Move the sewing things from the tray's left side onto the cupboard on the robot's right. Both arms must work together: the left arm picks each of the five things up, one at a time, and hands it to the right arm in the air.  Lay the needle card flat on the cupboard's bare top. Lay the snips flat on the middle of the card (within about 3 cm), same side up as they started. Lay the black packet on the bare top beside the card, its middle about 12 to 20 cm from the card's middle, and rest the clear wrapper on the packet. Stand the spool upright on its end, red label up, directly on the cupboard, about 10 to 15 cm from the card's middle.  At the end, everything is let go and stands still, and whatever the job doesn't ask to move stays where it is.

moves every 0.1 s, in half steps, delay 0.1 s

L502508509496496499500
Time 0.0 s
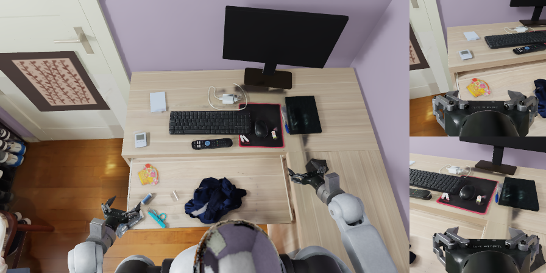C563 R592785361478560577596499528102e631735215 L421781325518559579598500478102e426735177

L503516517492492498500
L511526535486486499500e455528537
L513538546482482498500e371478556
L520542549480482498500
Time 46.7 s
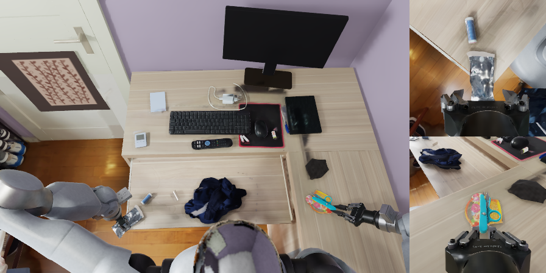C563 R626808319441571539554499584018e640716216 L408817308496600498566501425082e385657289

R498500500500500500528 L500512500
R498500500500500500521 L500520500500496500500
R498500500500500500506 L500526500
R500494498 L500530500500496500500
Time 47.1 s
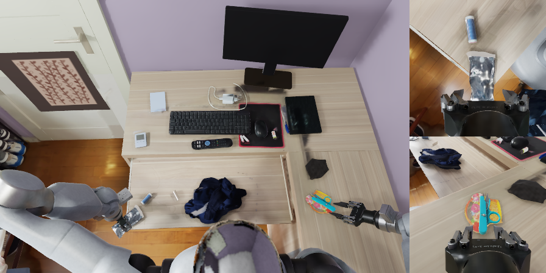C563 R626808319441571539554499584043e640716215 L409820308496600498567501425082e384660290

R502488498 L500530500
R504470499 L500532502
R505454497 L498534502
R505458497 L498526502
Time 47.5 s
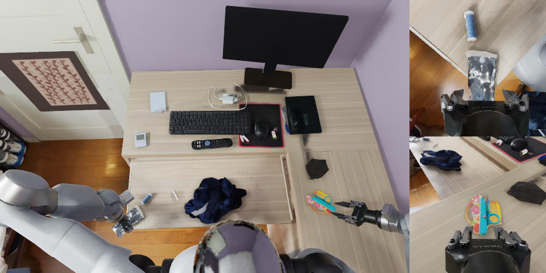C563 R627802319441571539554499584044e639715214 L409828308496600498568501426082e383666292

R504468499 L498516502
R502482498e504482499 L499508504500500500494
R500494500e506484501 L500502502500500500494
L500500502500500500488
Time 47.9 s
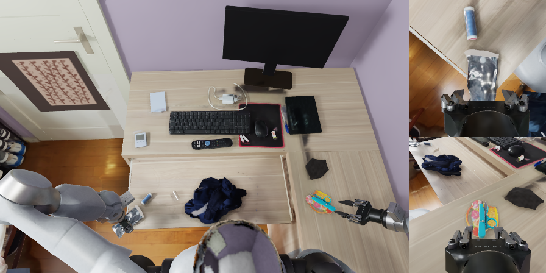C563 R627798318441571539554499584044e639713213 L408830308496600498568501427078e383669294

L500500500500500500488
L500500500500500500488
L500500500500500500488
L500500500500500500488
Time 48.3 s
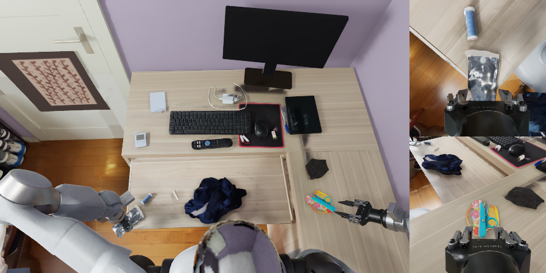C563 R627798318441571539554499584044e639712213 L408830308496600498568501427064e383669294

L500500500500500500488
L500500500500500500488
L500500500500500500494
L500500500500500500494
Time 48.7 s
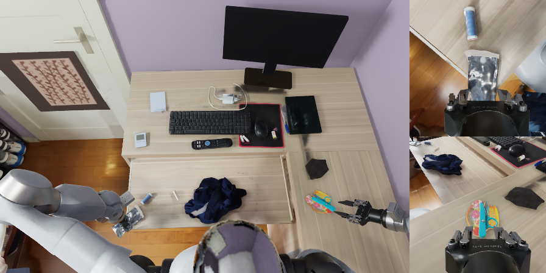C563 R627798318441571539554499584044e639712213 L408830308496600498568501427061e383668293

R491498502500498498539 L500488500500500500494
R482496506501494496539 L500476500500500500504
R465492511499488494527 L510460502
R452490514499486494509 L518450504500500498500
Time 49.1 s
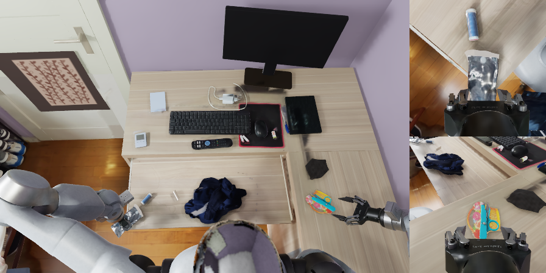C563 R624798319441572536551498586081e640711214 L408825309496600498568502427061e383665292

R443486518500482492500 L542458513503502495500
R441488518500482492500e517478526 L562472517506504491500
R443486517502482492500 L565480520506504491500
R446488513500482492500 L565482520506504493500
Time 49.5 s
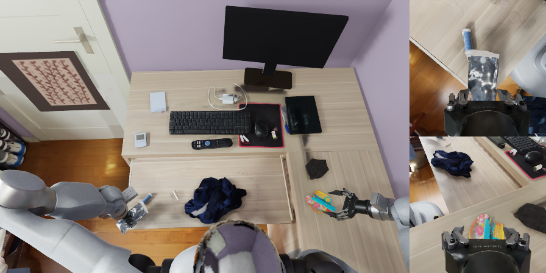C563 R612796323441575529539495592082e643708218 L418819312501600501567501426061e384661290

R446488515500484492500 L567482522506506493500
R445488517500484492500 L570484519504506491500
R444490515500482492500 L567484520506504491500
R443490517500482492500 L567484520506504491500e523492527
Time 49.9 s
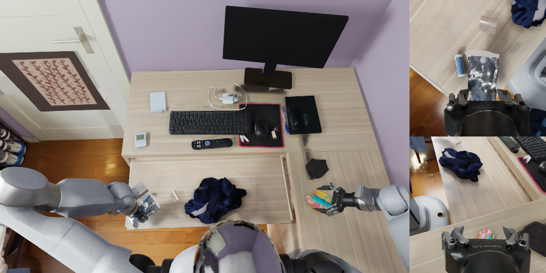C563 R602793326443579523528493596082e646705225 L431815317506600506565500424061e386661293

R443488517500482492500 L570484519506504491500e528488533
R446488515500482492500 L567484520506504493500
R446490515500482492500 L568484519504504493500
R446490515500482492500 L569484521506506491500
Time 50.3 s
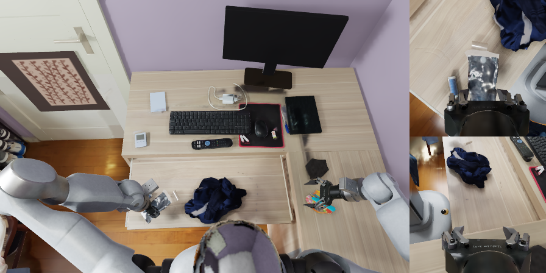C563 R590791330445582516516492598082e649701235 L445812322512599509563500423061e390660298

R443490517500482492500 L567484520506506491500
R443490517500484492500 L568484519506504491500e523498525
R446490515500484492500 L569484521506504491500e525500528
R446490515500482492500 L568486517506504493500
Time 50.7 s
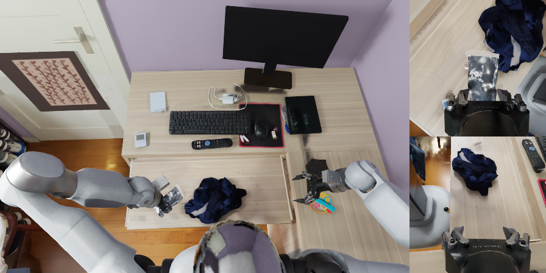C563 R579789333449585509504491600082e651695250 L459808327518597513561499421061e394660303

R446492515500482492500 L570490517506504493500
R448494515500482490500 L572492515506506491500
R448496513498482489500 L570492517506506491500
R446496515498482491500 L568492519506504493500
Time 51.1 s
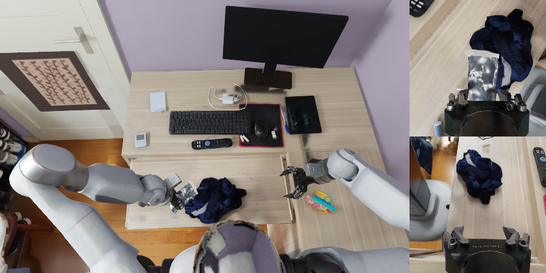C563 R568788336453588503491492599082e650687266 L473807330524596516558499419061e398663309

R447494519500482492500 L569492521506504491500e511526523
R451494520500484490500 L570492519506504491500e508530520
R450494522500484490500 L567492520506502493500
R448494522500484492500 L570490519506504493500
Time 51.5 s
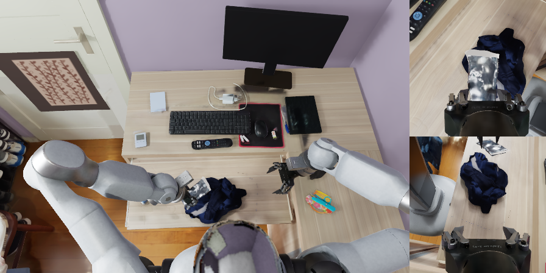C563 R556786340459591497478494597082e644680284 L487805334530593520556499417061e402667314

R450494522502484492500 L569490521506504491500
R450494522502484490500 L567492520506504491500e518530522
R450494524500484490500e445470576 L567492520508504491500e516534522
R448494524500484492500 L568492519508504491500
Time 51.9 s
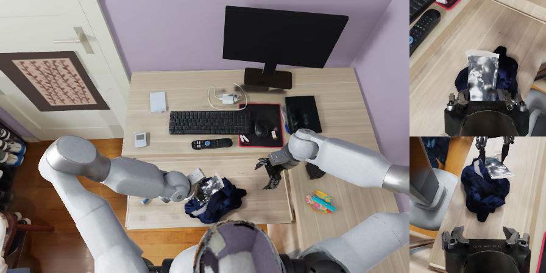C563 R545785343465593492466495594082e635675299 L501803338536590523554500416061e408671319

R452494524502484492500 L568492519506504493500
R455494521502486492500 L559494519506502493500
R470494516499490494500 L541494517505502495500e512522513
R479500512499492496500 L532496511503502497500e507522508
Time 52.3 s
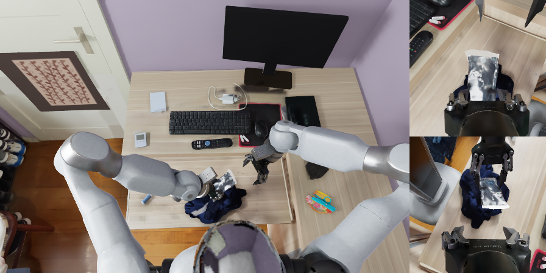C563 R536784346471595489456497590082e625671311 L513802340541588525552500414061e413675324

R483504511501494496500 L532496511
R484504509501494496500 L529496510503502497500
R488504510501496496500 L523498509
R490502508501496496500 L519498506503500497500
